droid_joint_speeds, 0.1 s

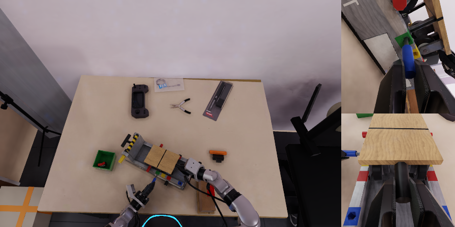R joints -75 -71 74 -4 73 11 26, 328 -51 125, 35 79 -50, 92 -40 1, 15. L joints -6 53 -45 -21 -106 -18 -11, 261 75 65, 82 -57 -8, -13 -31 94, 12. Camera 67 -24 1099, 48 3 -88, 5 -100 -1

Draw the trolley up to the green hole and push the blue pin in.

[0.00, 0.00, 0.00, 0.00, 0.00, 0.00, 0.00, 0.87, -0.01, -0.20, 0.21, 0.11, 0.07, 0.22, 0.10, 1.00]
